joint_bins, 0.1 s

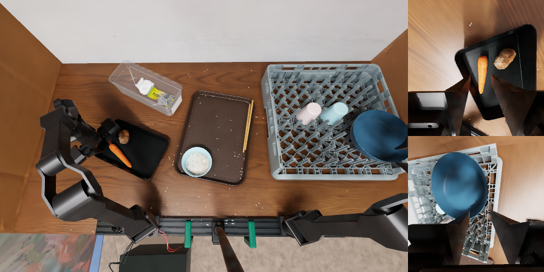R joints -61 100 96 -75 -13 30, 210 -548 214, 29 -6 -96, -96 -1 -29, 40. L joints 34 106 78 -62 0 -13, 282 438 95, 1 1 -100, 73 -68 0, 39. Camera 63 38 798, 35 2 -94, 0 -100 -2

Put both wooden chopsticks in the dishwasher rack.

128 128 128 128 128 128 119 134 138 153 112 128 133 119
